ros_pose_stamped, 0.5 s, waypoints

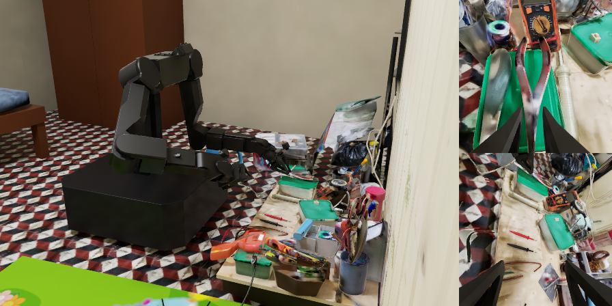R 524 -165 221, 40 77 -49, 82 -7 56, 69. L 609 228 117, 79 -7 -61, -9 -100 0, 22. Base. Camera 1014 -1577 878, -34 88 -34, 93 36 0
right_pose: {position: {x: 0.5238, y: -0.1651, z: 0.2209}, orientation: {x: -0.539, y: -0.674, z: -0.495, w: 0.098}}
right_gripper: {position: 0.0687}
left_pose: {position: {x: 0.6085, y: 0.2277, z: 0.1173}, orientation: {x: 0.896, y: -0.042, z: 0.441, w: 0.020}}
left_gripper: {position: 0.0224}
base: {forward: 0.0000, left: 0.0000, turn_left: 0.000}

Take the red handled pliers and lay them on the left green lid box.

right_pose: {position: {x: 0.5239, y: -0.1656, z: 0.2211}, orientation: {x: -0.539, y: -0.674, z: -0.496, w: 0.099}}
right_gripper: {position: 0.0699}
left_pose: {position: {x: 0.6057, y: 0.2290, z: 0.0923}, orientation: {x: 0.898, y: -0.039, z: 0.437, w: 0.021}}
left_gripper: {position: 0.0000}
